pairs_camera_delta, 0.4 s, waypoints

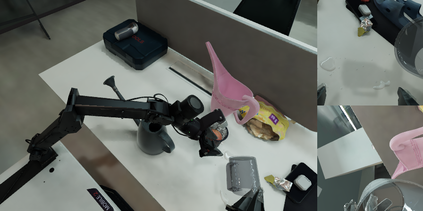R 270 233 468, 48 -81 34, -31 20 93, 11. L 198 134 580, 81 54 25, -7 51 -86, 75. Camera 732, 1 -56 -83

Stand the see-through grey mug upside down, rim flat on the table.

R: position x=+0 y=+0 z=+0 grip=-11 | L: position x=-17 y=+4 z=-55 rotation rx=-29.7 ry=-2.2 rz=-4.6 grip=+12
